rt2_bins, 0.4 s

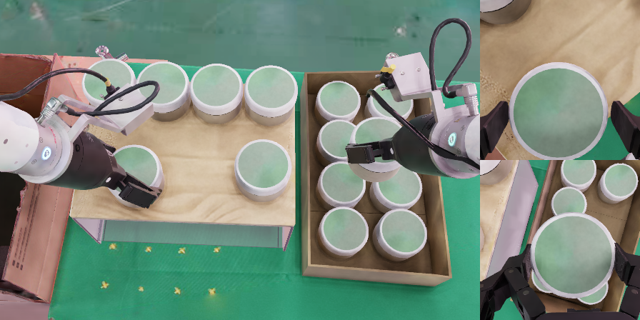R 569 -169 256, 41 12 -90, 28 -96 0, 84. L 519 199 227, 26 -22 -94, -64 -77 0, 96. Camera 235 28 969, 39 1 -92, 4 -100 0

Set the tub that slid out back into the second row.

0 127 128 128 128 128 128 70 128 128 128 128 128 128 8
